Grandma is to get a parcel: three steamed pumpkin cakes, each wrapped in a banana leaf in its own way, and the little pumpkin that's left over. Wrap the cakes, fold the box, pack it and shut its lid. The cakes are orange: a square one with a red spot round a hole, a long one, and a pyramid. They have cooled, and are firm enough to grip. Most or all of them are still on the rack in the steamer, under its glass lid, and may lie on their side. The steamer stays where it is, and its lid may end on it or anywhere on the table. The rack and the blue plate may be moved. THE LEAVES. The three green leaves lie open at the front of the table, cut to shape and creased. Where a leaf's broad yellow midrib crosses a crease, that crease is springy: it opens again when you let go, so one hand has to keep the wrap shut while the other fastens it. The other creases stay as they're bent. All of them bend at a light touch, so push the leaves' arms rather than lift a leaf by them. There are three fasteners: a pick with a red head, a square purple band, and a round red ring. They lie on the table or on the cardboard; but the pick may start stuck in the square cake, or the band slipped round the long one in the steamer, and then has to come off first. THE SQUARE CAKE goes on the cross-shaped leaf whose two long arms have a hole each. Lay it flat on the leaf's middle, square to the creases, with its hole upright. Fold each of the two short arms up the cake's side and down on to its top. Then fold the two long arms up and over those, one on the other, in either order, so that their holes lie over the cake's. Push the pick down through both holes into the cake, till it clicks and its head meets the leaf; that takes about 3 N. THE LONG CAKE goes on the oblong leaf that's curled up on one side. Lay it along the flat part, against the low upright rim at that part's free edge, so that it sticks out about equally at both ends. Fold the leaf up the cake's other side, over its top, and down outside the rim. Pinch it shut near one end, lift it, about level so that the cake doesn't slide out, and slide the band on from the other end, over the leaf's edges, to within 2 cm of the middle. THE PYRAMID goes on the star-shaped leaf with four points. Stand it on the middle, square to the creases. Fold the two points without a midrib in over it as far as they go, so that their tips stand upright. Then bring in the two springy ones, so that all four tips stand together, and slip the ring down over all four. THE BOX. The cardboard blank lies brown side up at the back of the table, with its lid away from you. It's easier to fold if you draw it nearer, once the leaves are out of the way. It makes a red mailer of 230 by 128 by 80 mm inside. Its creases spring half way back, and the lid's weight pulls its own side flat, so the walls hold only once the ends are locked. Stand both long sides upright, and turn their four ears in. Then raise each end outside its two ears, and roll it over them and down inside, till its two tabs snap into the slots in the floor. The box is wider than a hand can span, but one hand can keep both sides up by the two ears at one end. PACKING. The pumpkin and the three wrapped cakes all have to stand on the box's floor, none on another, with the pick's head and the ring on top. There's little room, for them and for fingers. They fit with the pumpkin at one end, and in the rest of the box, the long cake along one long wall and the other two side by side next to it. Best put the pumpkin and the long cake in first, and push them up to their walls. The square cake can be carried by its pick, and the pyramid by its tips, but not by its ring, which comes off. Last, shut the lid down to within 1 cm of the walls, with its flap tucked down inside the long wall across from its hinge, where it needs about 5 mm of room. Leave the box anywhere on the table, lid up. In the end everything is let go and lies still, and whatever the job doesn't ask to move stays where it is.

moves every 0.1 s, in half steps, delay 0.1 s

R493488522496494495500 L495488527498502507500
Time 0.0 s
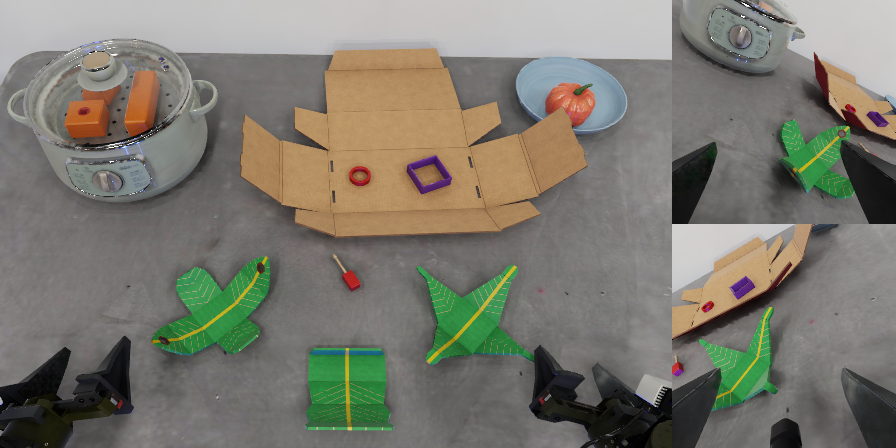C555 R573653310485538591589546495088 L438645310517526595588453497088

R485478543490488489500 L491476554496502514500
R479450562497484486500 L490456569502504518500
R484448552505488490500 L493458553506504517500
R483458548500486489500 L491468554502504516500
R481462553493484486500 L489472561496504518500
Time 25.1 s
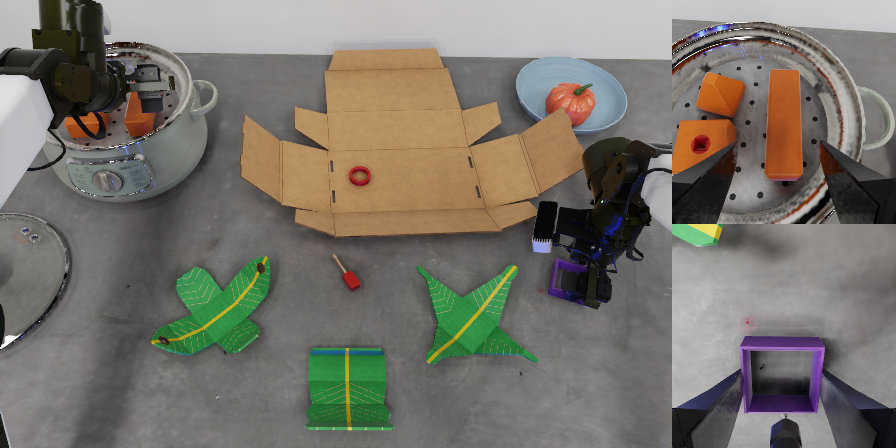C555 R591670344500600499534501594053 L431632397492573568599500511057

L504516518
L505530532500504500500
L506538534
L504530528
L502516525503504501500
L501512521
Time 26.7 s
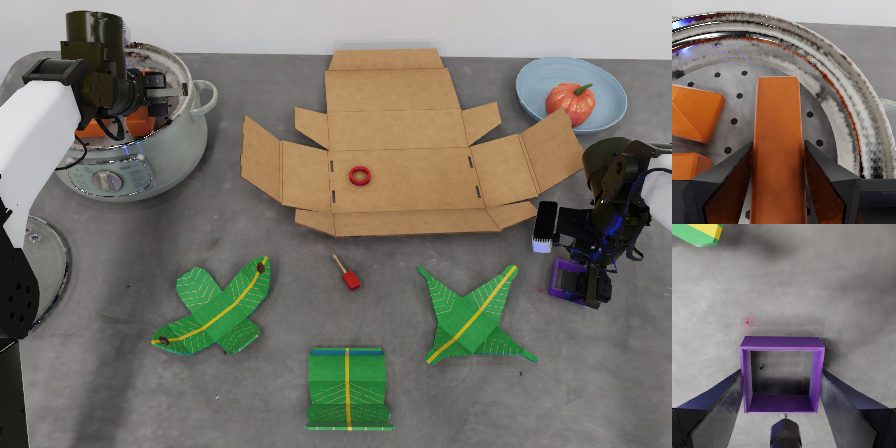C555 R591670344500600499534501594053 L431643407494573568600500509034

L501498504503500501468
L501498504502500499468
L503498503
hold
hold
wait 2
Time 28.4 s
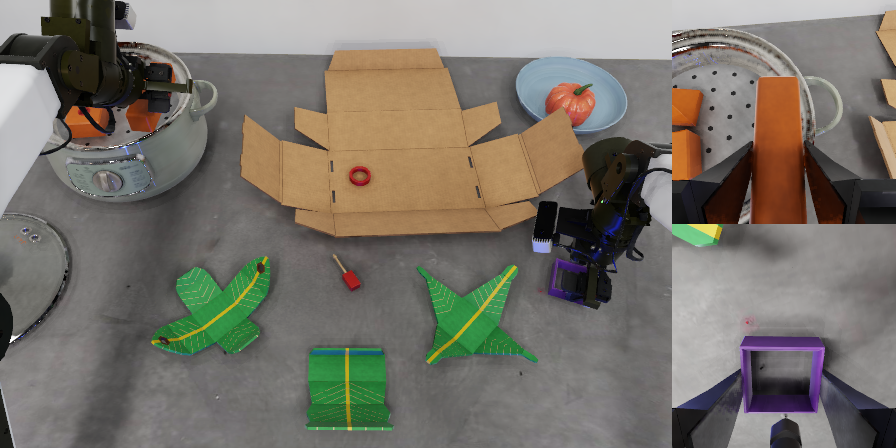C555 R591670344500600499534501594053 L441629394507575566599500489034

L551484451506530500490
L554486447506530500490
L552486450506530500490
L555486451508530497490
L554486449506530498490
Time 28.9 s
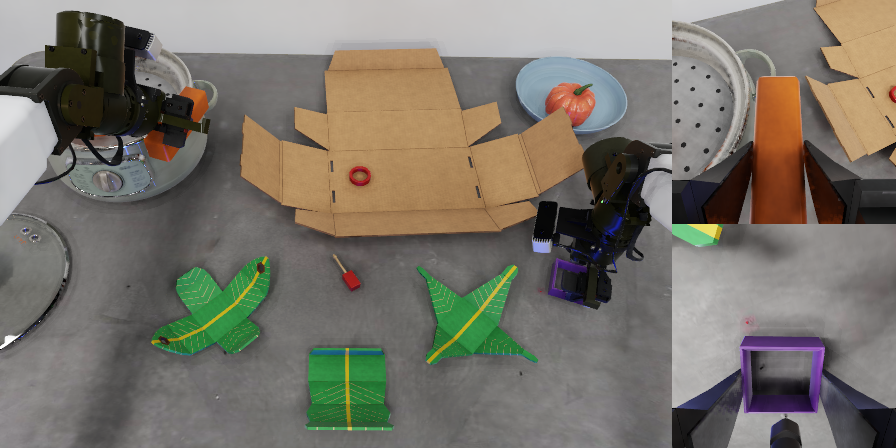C555 R591670344500600499534501594053 L453628381522574563594500467032

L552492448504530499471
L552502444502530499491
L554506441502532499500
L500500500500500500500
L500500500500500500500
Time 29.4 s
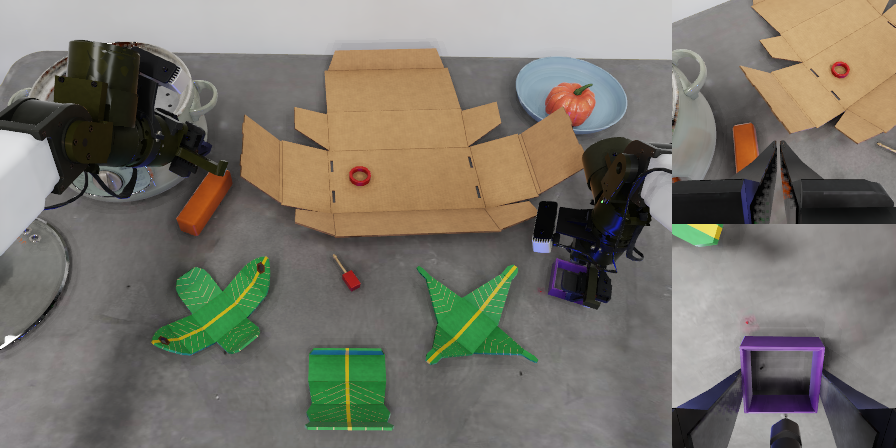C555 R591670344500600499534501594053 L464628369536572559585500448000

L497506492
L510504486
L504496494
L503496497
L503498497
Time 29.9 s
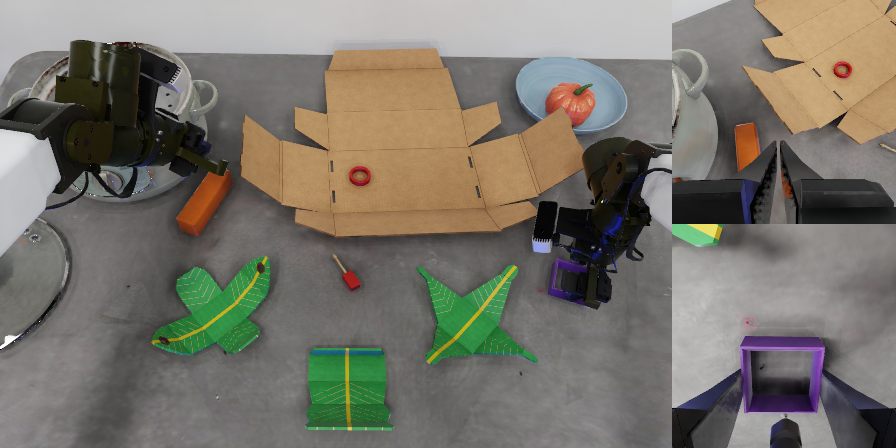C555 R591670344500600499534501594053 L464628369535573559586500449000

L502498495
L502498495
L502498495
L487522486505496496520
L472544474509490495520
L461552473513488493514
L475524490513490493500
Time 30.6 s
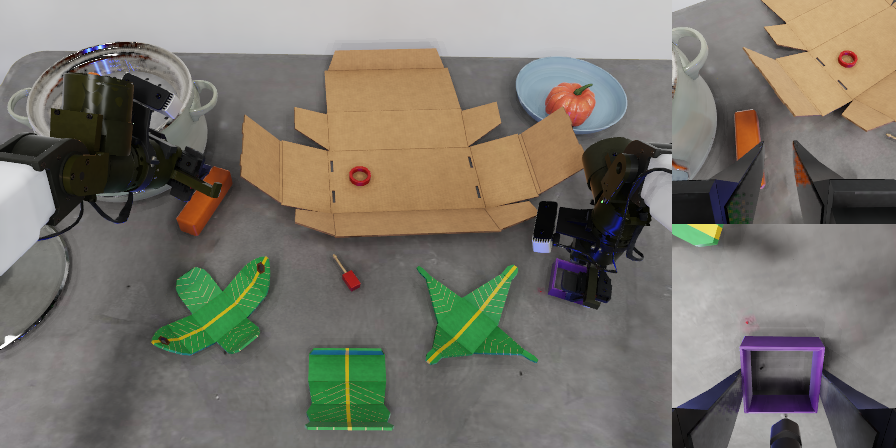C555 R591670344500600499534501594053 L460635365534571562588500452019

L476522491513490493520
L471532485514488493520
L466542480513488493511
L472528486511490496500
L482520498511492496513
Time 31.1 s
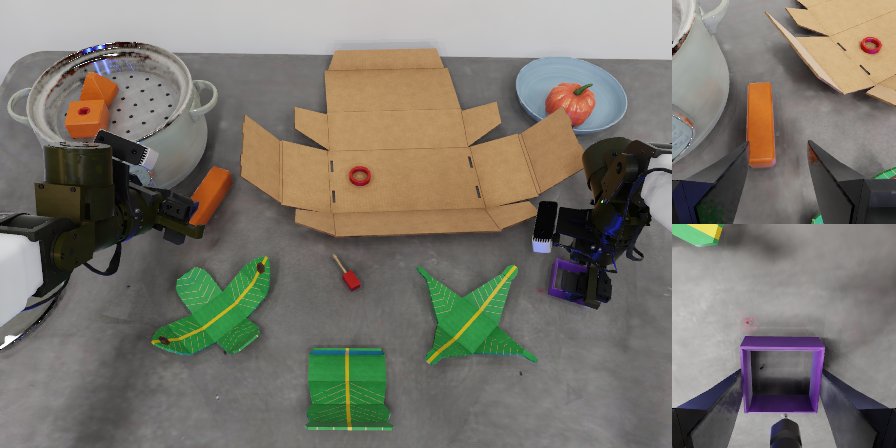C555 R591670344500600499534501594053 L453645361531565569591500459039

L489518504509494497513
L491520505508494497507
L491518505506496498500
L493514505504496499500
L492512503
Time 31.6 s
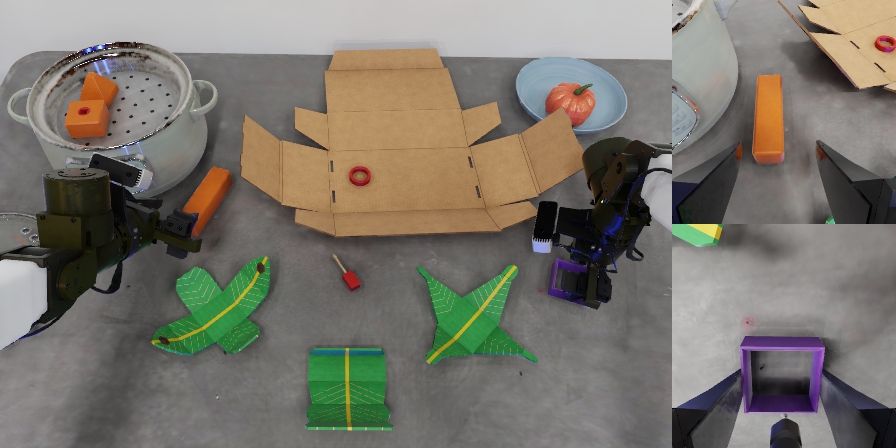C555 R591670344500600499534501594053 L451651361529561574593501463052

L494512502503496497500
L494512502
L494512502504496499500
L494506500
L496502499
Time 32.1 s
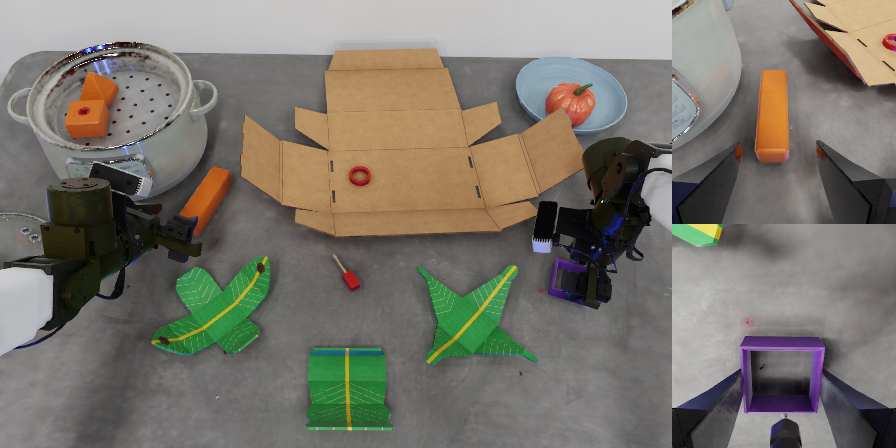C555 R591670344500600499534501594053 L450654362528559576594501465052

hold
hold
hold
hold
hold
hold
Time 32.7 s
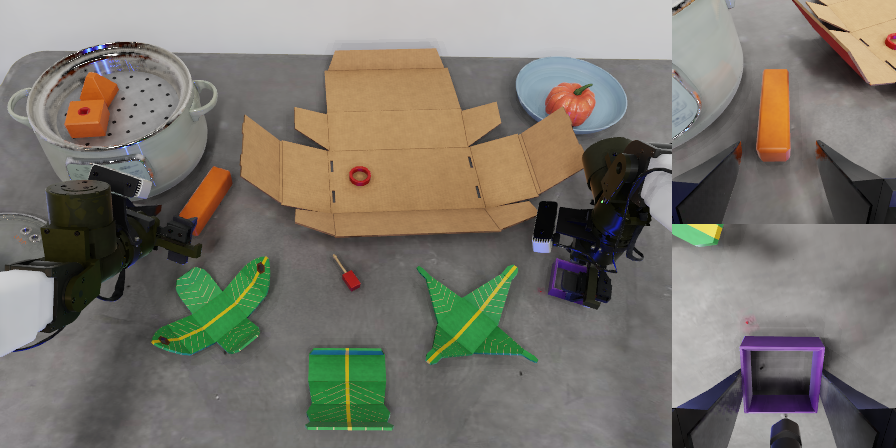C555 R591670344500600499534501594053 L450654362528559576594501465052

hold
L504518518500502500500
L509536531
L509542531500504500500
L507526521
L511516519
L512516521
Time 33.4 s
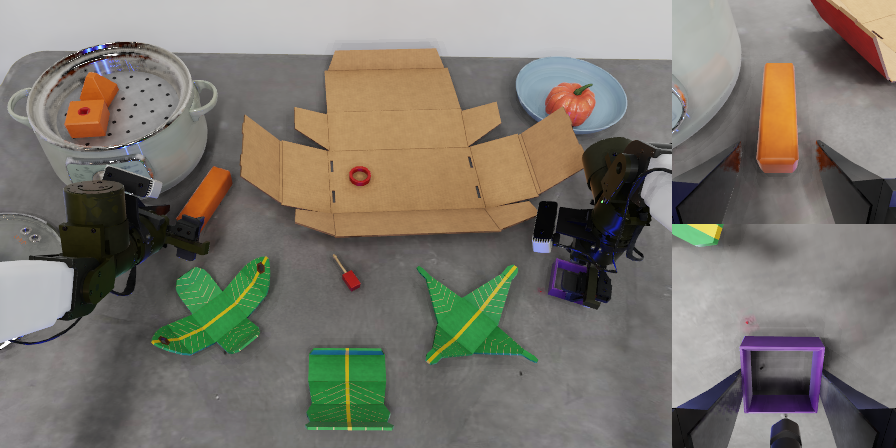C555 R591670344500600499534501594053 L450661367528559576594500465052

L513516519
L510512511
L509510507
L508510510
L508512510
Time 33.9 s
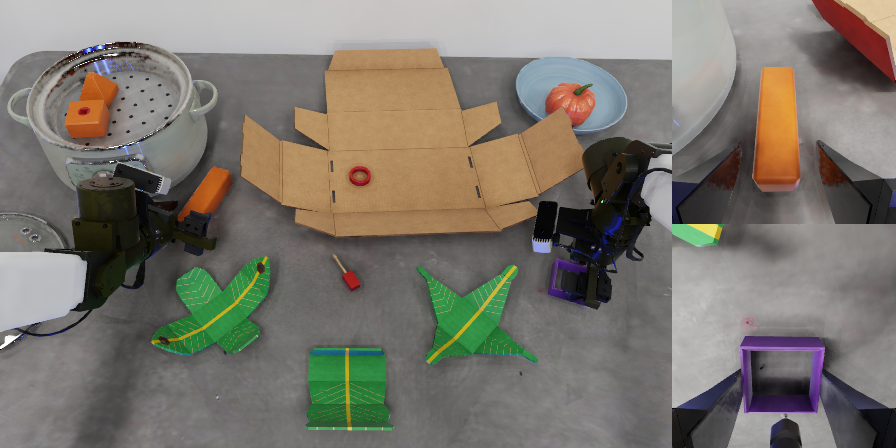C555 R591670344500600499534501594053 L452664371529558576593501464052

L508512510
L508512510
L506508506499502498460
L505504502499502498460
L504502499500502500462
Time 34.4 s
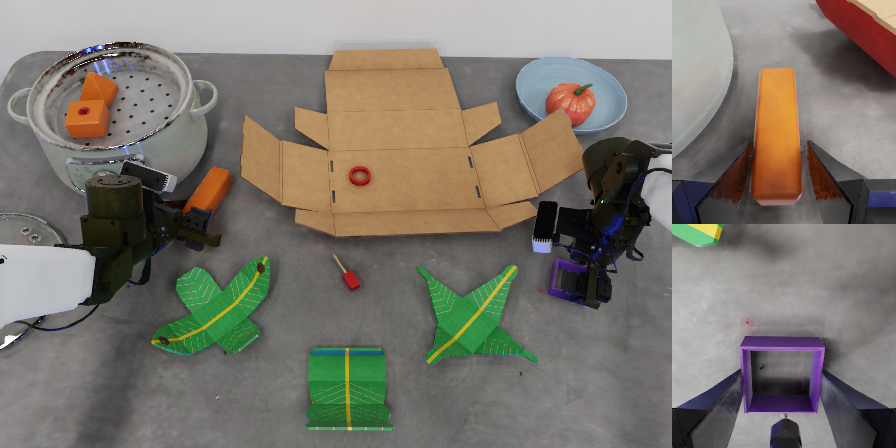C555 R591670344500600499534501594053 L453665373529558576593501464036

L504504499500502500468
L504504499498502501468
L504504499497502499468
L504504499
L504504499
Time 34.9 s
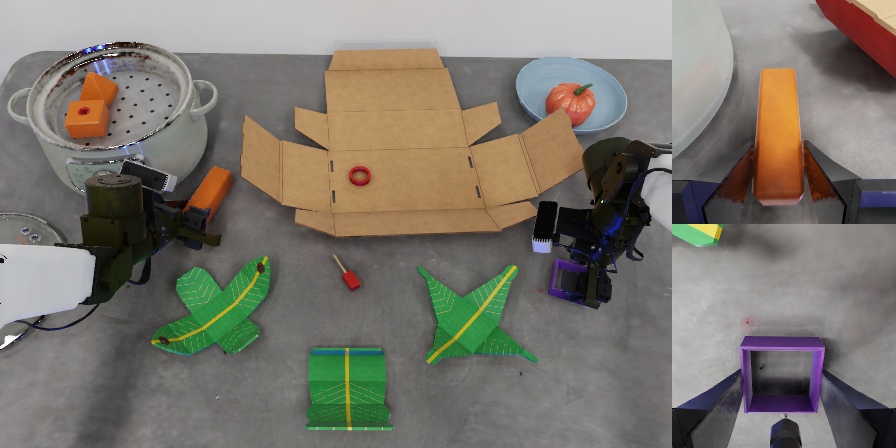C555 R591670344500600499534501594053 L453665373529558576593501464034

L504504499
L504504499
L504504499
L503504497
L503504497
L503504497
L503504497
L503502497
L503502497
L503502497
L503504497
L503502497
L503502497
L501502497
L501502497
L503502497
L501502497
L501504497
L501504497
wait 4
L496480482
L489458468
L493456449503508501490
L502456444507514502490
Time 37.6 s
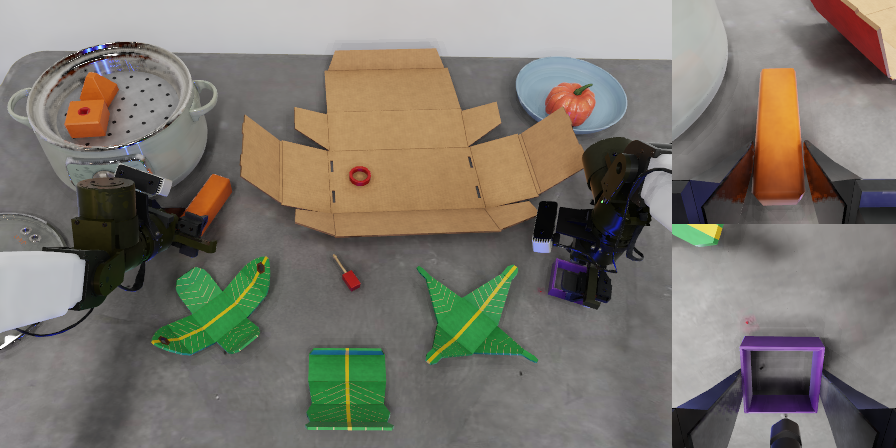C555 R591670344500600499534501594053 L453663368531561573593498462034

L509466454507514502490
L524458466507520502490
L540450469509526501490
L545448472509528501490
L548452468507530502490
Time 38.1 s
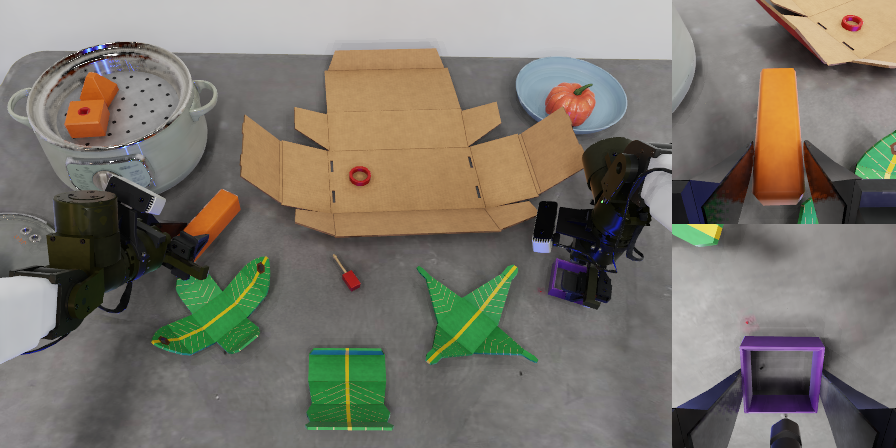C555 R591670344500600499534501594053 L458656355542560567586497448034

L547450465507530502490
L546450467508530499490
L548454466508530499490
L551456463507532502490
L546458467506530500490
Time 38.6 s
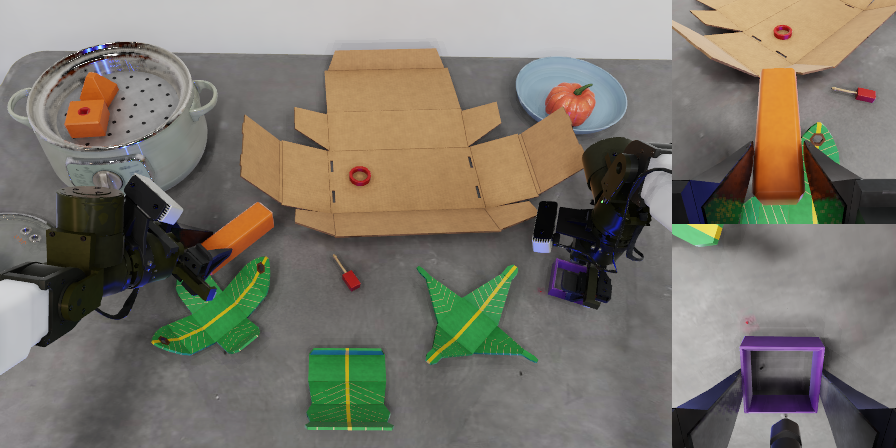C555 R591670344500600499534501594053 L469649346557560556571497430034

L548464466508530499490
L554470460508534499490
L548474466506528500490
L548478466508530499490
L552482461508534499490
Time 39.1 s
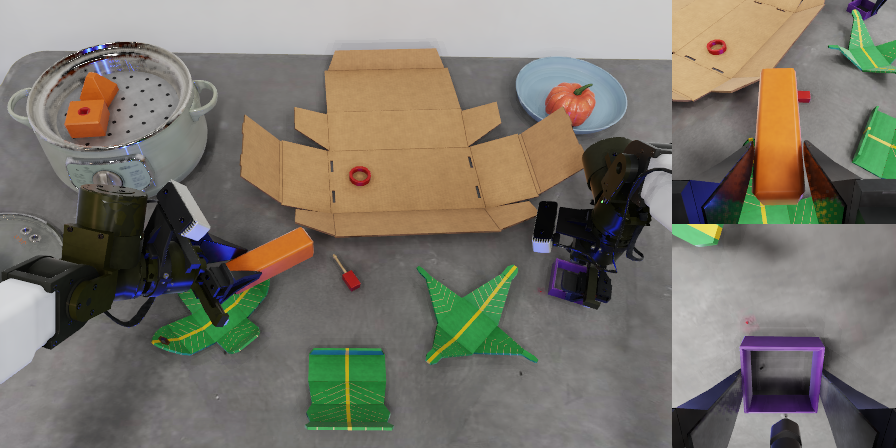C555 R591670344500600499534501594053 L480645336569560540552497415034

L544484468508530497490
L546490467508530497490
L551496463508532497490
L546494467508528497490
L546496467508528497490
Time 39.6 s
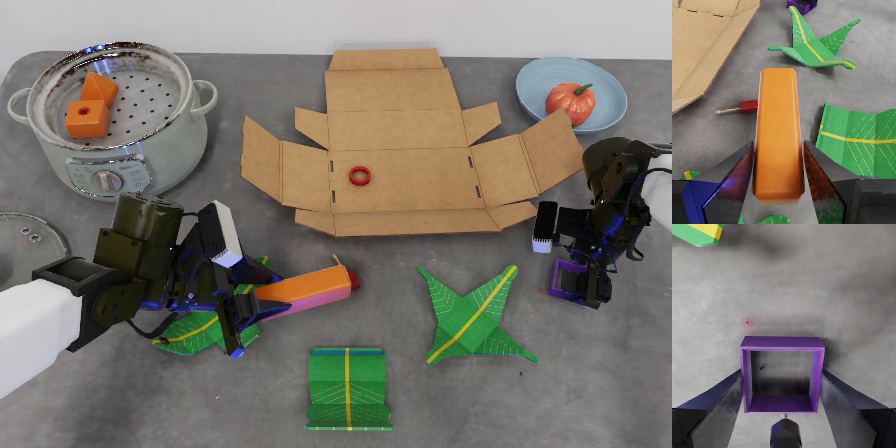C555 R591670344500600499534501594053 L491646326577560522530497405034

L546498469508528497490
L546498467505530496490
L528492482505518496490
L523490488507516495490
L525492487507516495490
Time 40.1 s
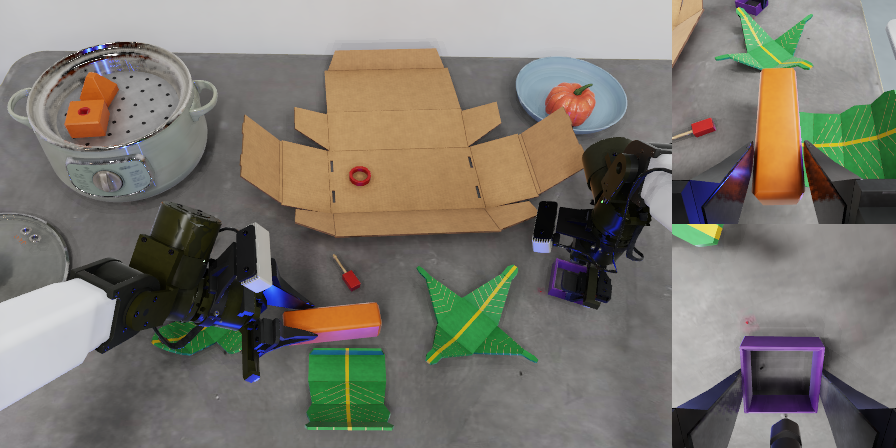C555 R591670344500600499534501594053 L499648318580560508513497401034

L526492484505516496490
L523490486505514496490
L518488492507510495490
L516490492505510496490
L517490494504510494490
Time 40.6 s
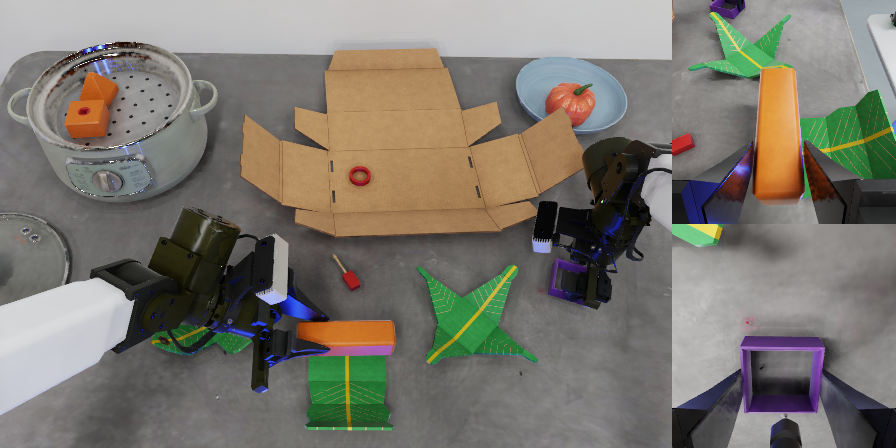C555 R591670344500600499534501594053 L503650315580560501504497400034

L516490492504510494490
L516488492505510496490
L514486497507506495490
L509486501505504496490
L506486504504502494490
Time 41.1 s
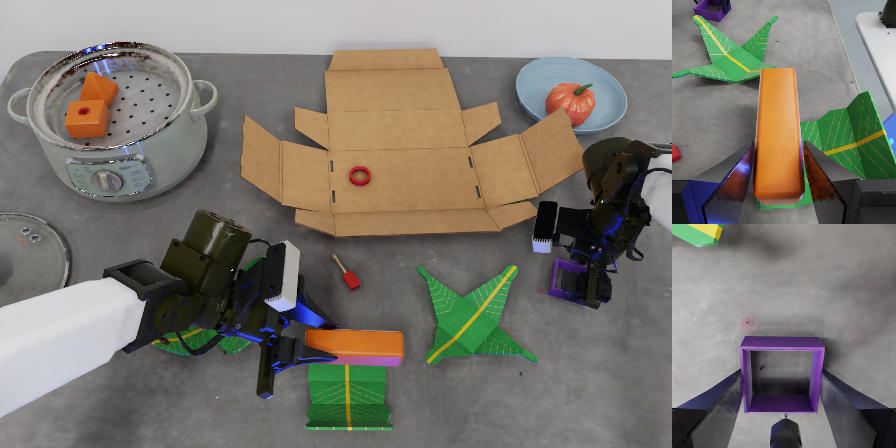C555 R591670344500600499534501594053 L505650313580560497499497400034

L506486504504502494490
L506486504505502496490
L506486504505502496490
L504486505505502496490
L503486503505502496490
L503486503505502496490
L506486504505502496490
L506486504505502496490
L504486505505502496490
L503488503505502496490
L503488503505502496490
L504488505505502496490
L506486504504502494490
L506486504504500494490
L506486504504500494490
L504484505505502496490
L505484507505502496490
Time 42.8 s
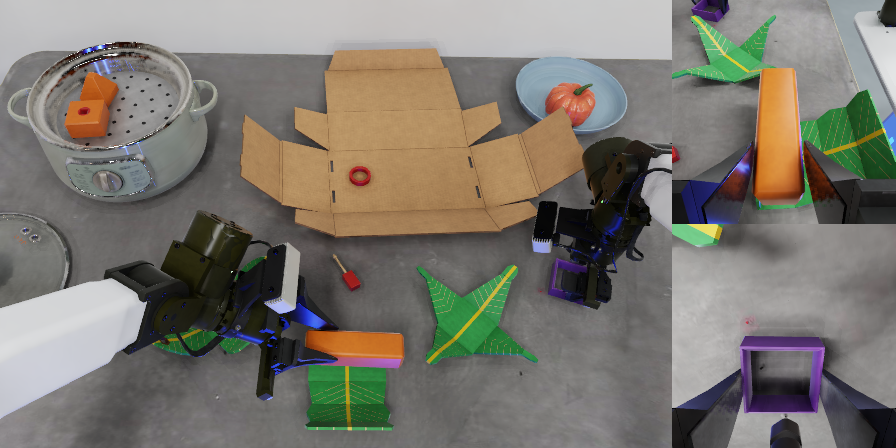C555 R591670344500600499534501594053 L506651312580560497498498400034

L504484505505502496490
L503486503
L503486503
L504486505
L504486505505500496490
L501516502504500494490
L496546499504498492490
L496538501504498494490
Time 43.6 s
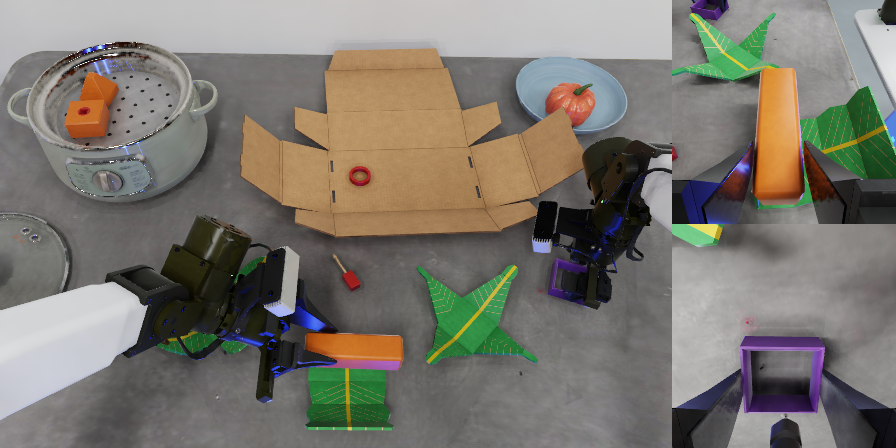C555 R591670344500600499534501594053 L505656311580560497498497400034

L501520508506498494490
L504516511507500491490
L505522509506500494490
L507516508506500494490
L508500510506500494490
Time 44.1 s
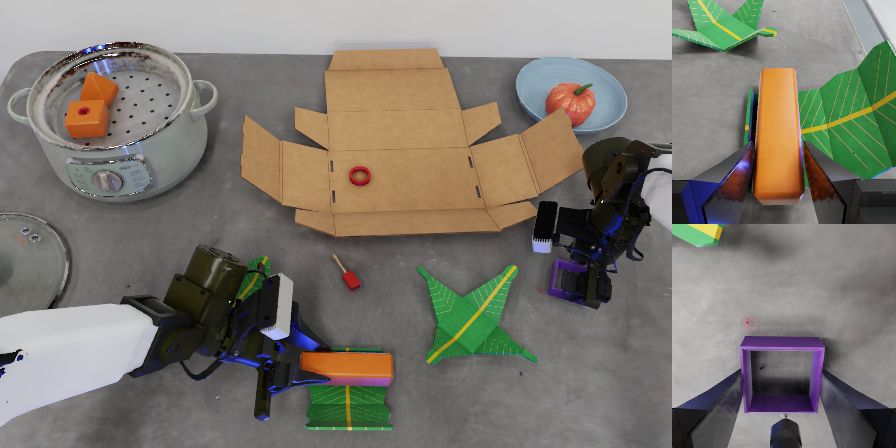C555 R591670344500600499534501594053 L504664311581558498499498400034

L505494507505500496490
L502494506504500499515
L502494506504500499515
L502494506504500499512
L502496506
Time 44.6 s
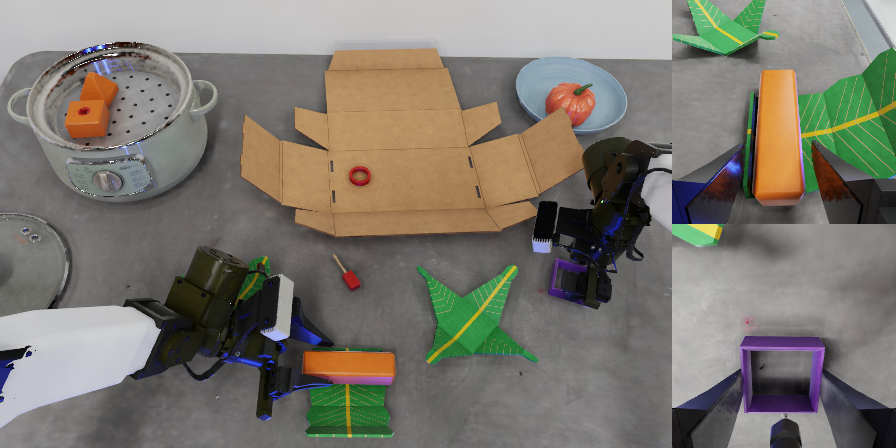C555 R591670344500600499534501594053 L504664311582557498499498400046

L502496506
L502494506
L501494504
L501470504
L499446504
L497440491511498507494
L493450475516496516494
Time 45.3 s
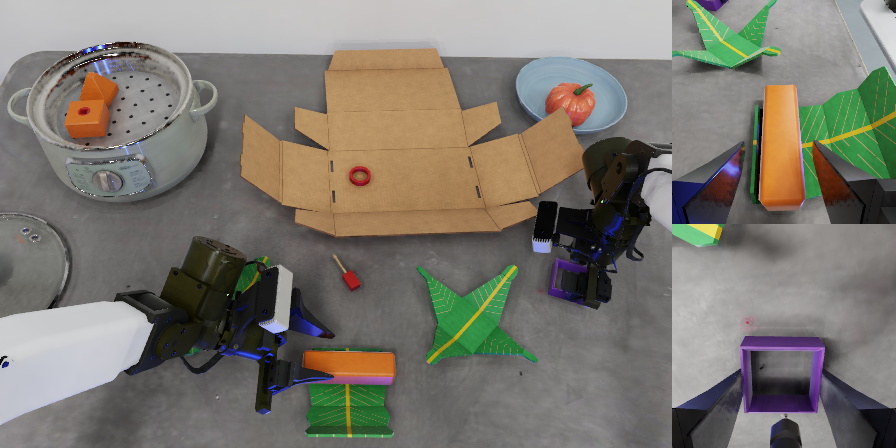C555 R591670344500600499534501594053 L505658312582557499499501400046

L493458467521494524488
L488462466526492525491
L486464465526492527487
L486464467526490527491
L490478484517492517495
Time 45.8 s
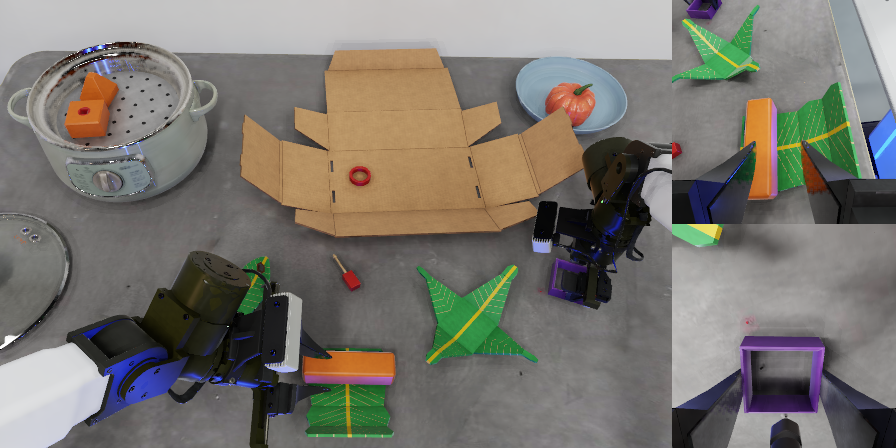C555 R591670344500600499534501594053 L503647302572568511498518402028

L492492501507492508500
L494498508503494503500
L498496507
L498494507
L498494507
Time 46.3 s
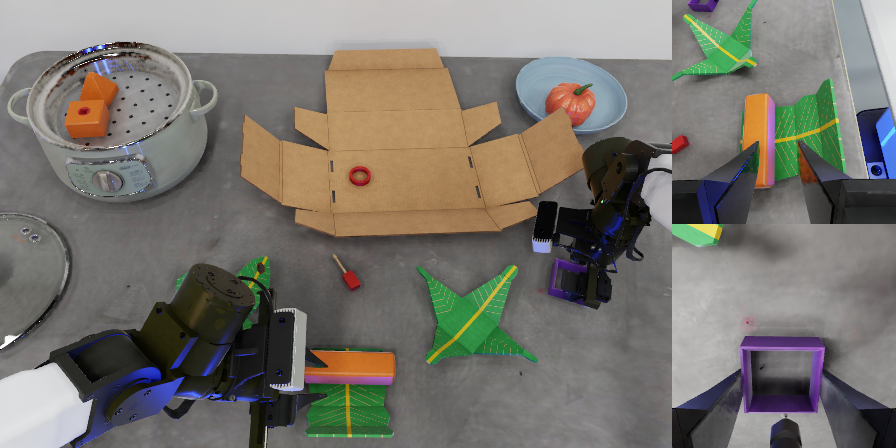C555 R591670344500600499534501594053 L502646300568572516500522402025

L498492507
L500492506
L500494506
L498494507
L498492507
L499492509
L499492509
L499492509
L499492509
L499492509
L499492509
L500494506
L501494504
L501496502
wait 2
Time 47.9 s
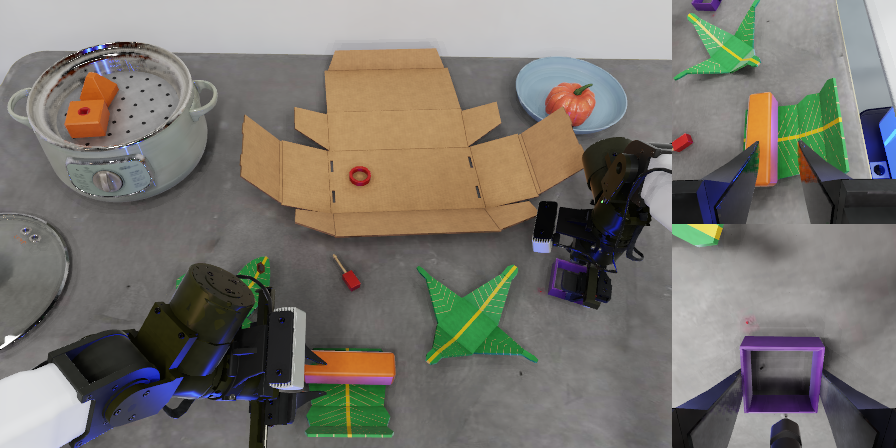C555 R591670344500600499534501594053 L502645301568572517500523403025

hold
R497480497 L501498472509500501500
R492462494 L499498443517500500500
R488448496 L498498429521498499500
R493466498 L499498460515496499500
R485472495504500511490 L498506463513494500500
R476470491509500525490 L499516449517496500500
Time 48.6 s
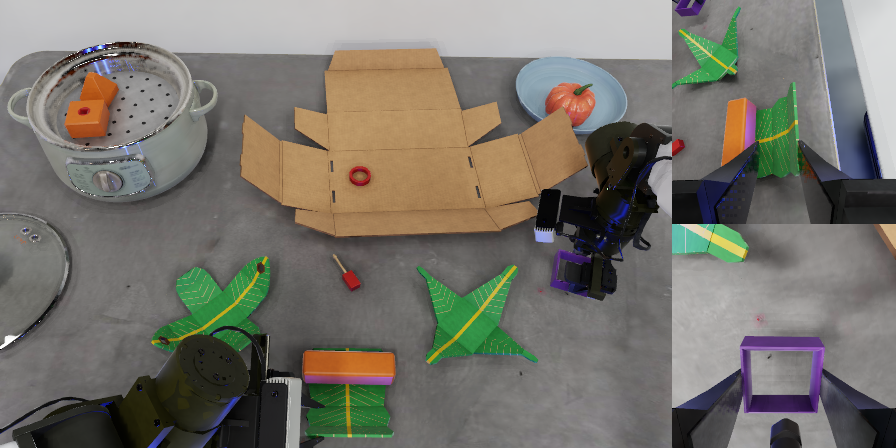C555 R589663344500600500533500594053 L502646288568569525500535406025

R472466493510500528490 L498518446519496500500
R472470493509498526490 L499536479512494498500
R470472493507498527490 L502556506507494495500
R468468494510498528490 L504568511505498496500
R461462492511498532490 L506530540507498495500
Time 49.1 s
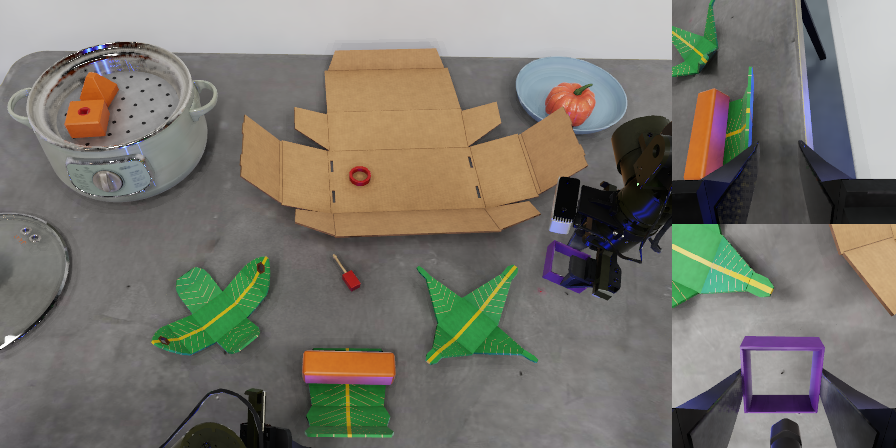C555 R583656342479598507534500594053 L501657281566568532500543410025

R457458492513498538490 L509492567511500494500
R466468495510500528490 L508480554509502495500
R465470495511500530490 L505488551512504498505
R458466494513498536490 L502494561515504499505
R469472496511498526490 L503494545513504500500
